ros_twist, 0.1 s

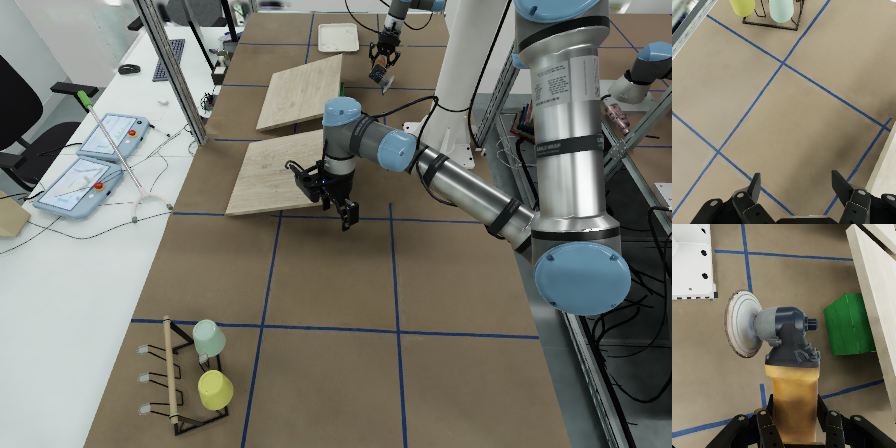R 233 -346 130, 27 17 -95, 96 -17 24, 54. L 398 593 265, 5 15 -99, 59 -80 -9, 87. Camera 374 1121 1000, 3 -57 -82, -100 -3 -1

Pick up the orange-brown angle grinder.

right_twist: {linear: {x: 0.011, y: 0.055, z: 0.001}, angular: {x: 0.00, y: -0.12, z: 0.00}}
right_gripper: {position: 0.014}
left_twist: {linear: {x: -0.014, y: -0.039, z: 0.001}, angular: {x: 0.06, y: -0.03, z: 0.17}}
left_gripper: {position: 0.087}
